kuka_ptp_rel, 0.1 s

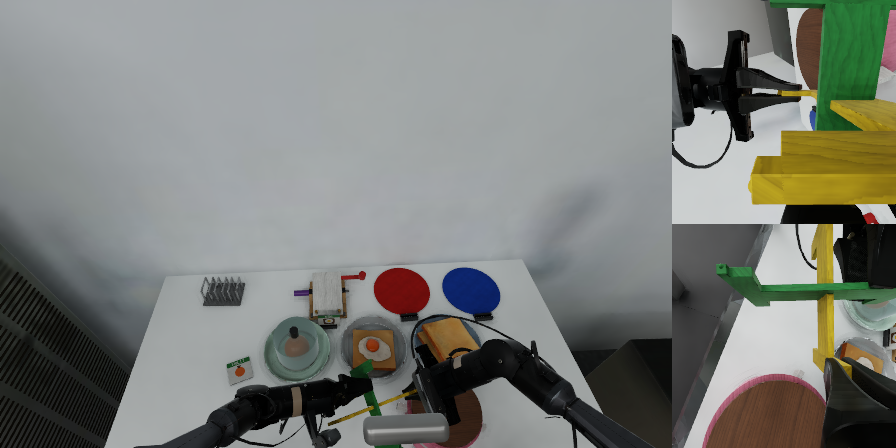R joints 28 65 -45 37 58 -99, 160 -86 200, 6 61 -79, 92 27 28, 6. L joints -32 74 -23 67 -48 64, 175 10 198, 21 -93 -29, 18 33 -93, 40. Camera -101 59 959, 70 -2 -71, -5 -100 -2

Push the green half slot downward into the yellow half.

R: GRIP(0.0)
L: PTP_REL {A1 0.09, A2 0.12, A3 0.17, A4 -0.14, A5 -0.18, A6 0.34}
L: GRIP(0.0)
